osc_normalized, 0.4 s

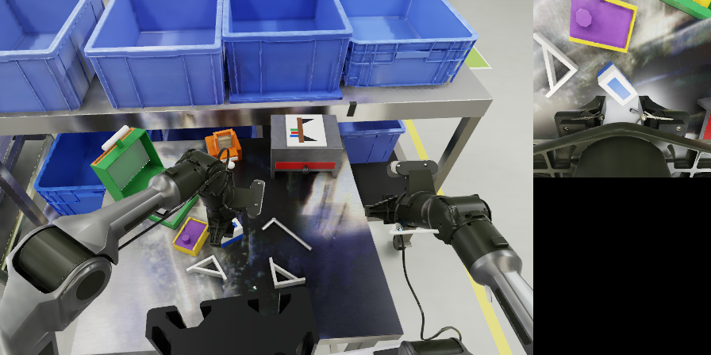R 267 -323 161, 64 -5 -77, 9 100 0, 34. L 336 11 78, 17 -15 -97, 94 -27 21, 43. Camera -116 -6 739, 65 -9 -76, -14 -99 0

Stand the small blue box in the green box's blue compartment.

[0.000, 0.000, 0.000, 0.000, 0.000, 0.000, 0.21, 0.004, 0.011, -0.038, 0.387, -0.107, -0.673, -0.46]
